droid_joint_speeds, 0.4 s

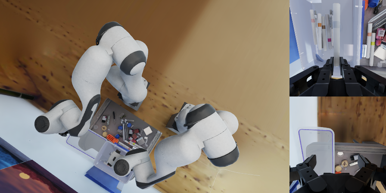R joints -9 -24 -17 -153 -8 129 26, 347 -400 225, 0 0 -100, -100 1 0, 85. L joints 3 -2 -36 -147 11 151 5, 407 -21 147, 16 3 -99, -99 4 -16, 13. Camera 139 -35 1259, -14 -8 -99, -49 87 0

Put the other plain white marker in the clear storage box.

[0.00, 0.00, 0.00, 0.00, 0.00, 0.00, 0.00, 0.00, -0.06, 0.46, 0.18, 0.21, 0.41, 0.11, -0.29, 1.00]
